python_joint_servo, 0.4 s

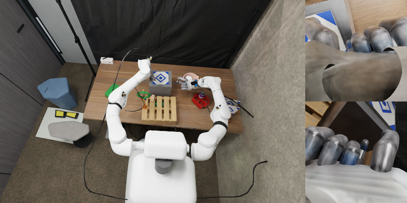R joints 3 -40 -50 -57 79 -63 10, 685 -140 209, 22 97 0, 0 0 100, 36, tips -49 -146 219, -51 -202 220, -19 -163 136, 2 -167 131, 22 -172 125. L joints -17 22 66 -74 27 55 -69, 663 93 249, -37 -24 -90, 78 45 -44, 73, tips -50 124 216, -53 216 217, -11 152 137, 10 155 132, 31 158 127. Camera -179 42 1379, 48 2 -88, 6 -100 1
right.servo_j([0.059, -0.701, -0.865, -0.998, 1.380, -1.102, 0.166])
right.gripper.move(0.036)
right.move_thumb(-0.049, -0.146, 0.219)
right.move_index(-0.051, -0.202, 0.220)
right.move_middle(-0.019, -0.163, 0.136)
right.move_ring(0.002, -0.167, 0.131)
right.move_little(0.022, -0.172, 0.125)
left.servo_j([-0.294, 0.385, 1.157, -1.285, 0.463, 0.952, -1.211])
left.gripper.move(0.073)
left.move_thumb(-0.050, 0.124, 0.216)
left.move_index(-0.053, 0.216, 0.217)
left.move_middle(-0.011, 0.152, 0.137)
left.move_ring(0.010, 0.155, 0.132)
left.move_little(0.031, 0.158, 0.127)

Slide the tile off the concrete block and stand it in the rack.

right.servo_j([0.080, -0.721, -0.923, -1.006, 1.437, -1.078, 0.152])
right.gripper.move(0.038)
right.move_thumb(-0.049, -0.147, 0.219)
left.servo_j([-0.339, 0.350, 1.215, -1.242, 0.434, 1.000, -1.189])
left.gripper.move(0.075)
left.move_index(-0.053, 0.215, 0.218)
